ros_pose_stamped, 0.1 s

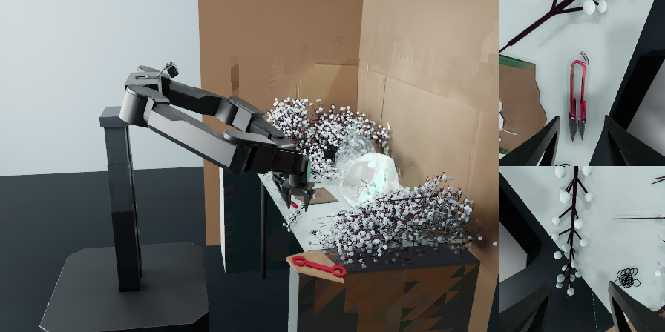R 513 -253 73, 3 6 -100, 87 -50 0, 58. L 520 -55 41, 6 -16 -99, -94 -34 0, 46. Camera 138 -1757 787, 13 93 -34, 99 -13 0
right_pose: {position: {x: 0.5127, y: -0.2534, z: 0.0725}, orientation: {x: -0.865, y: -0.500, z: -0.031, w: 0.019}}
right_gripper: {position: 0.0585}
left_pose: {position: {x: 0.5203, y: -0.0546, z: 0.0410}, orientation: {x: 0.815, y: -0.573, z: 0.069, w: 0.047}}
left_gripper: {position: 0.0462}

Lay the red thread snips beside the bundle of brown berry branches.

right_pose: {position: {x: 0.5135, y: -0.2533, z: 0.0748}, orientation: {x: -0.865, y: -0.500, z: -0.032, w: 0.020}}
right_gripper: {position: 0.0602}
left_pose: {position: {x: 0.5199, y: -0.0534, z: 0.0337}, orientation: {x: 0.817, y: -0.571, z: 0.067, w: 0.046}}
left_gripper: {position: 0.0470}
